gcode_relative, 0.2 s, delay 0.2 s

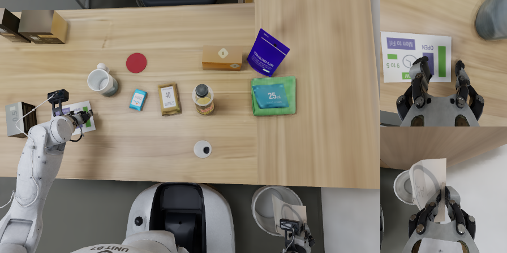R 43 -566 -120, 59 -46 -67, 0 -82 57, 8. L 487 342 32, 43 12 -89, 27 -96 1, 60. Camera 305 -200 936, 14 10 -98, 1 -99 -10

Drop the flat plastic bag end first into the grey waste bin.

T1 G91 G1 X-0.2 Y-11.2 Z-5.6 A0.0 B0.0 C0.0 S0.0
T2 G91 G1 X0.0 Y0.0 Z0.0 A0.0 B0.0 C0.0 S60.1
